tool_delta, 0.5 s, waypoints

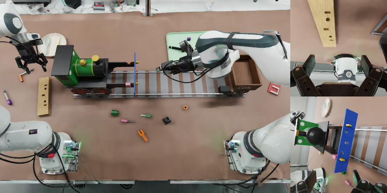R 71 773 425, -83 55 2, 54 81 22, 70. L -627 871 476, 10 81 -58, 98 1 17, 85. Camera 1039, -1 94 35, 100 1 0

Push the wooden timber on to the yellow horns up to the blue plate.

R494496455491507493499 L535450609499481499500
